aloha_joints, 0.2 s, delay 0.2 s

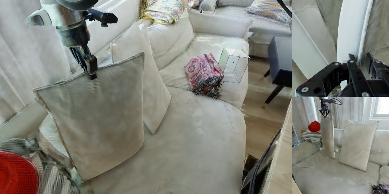R joints 9 56 29 -55 -25 103 -46, 703 314 523, -3 -5 -100, -98 20 2, 23. Camera 278 544 845, 48 -54 -69, -78 -62 -5
[0.165, 0.974, 0.499, -0.951, -0.430, 1.792, -0.801, 0.26]

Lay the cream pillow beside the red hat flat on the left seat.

[0.011, 0.562, 0.560, -1.524, -0.195, 1.904, -0.311, 0.00]
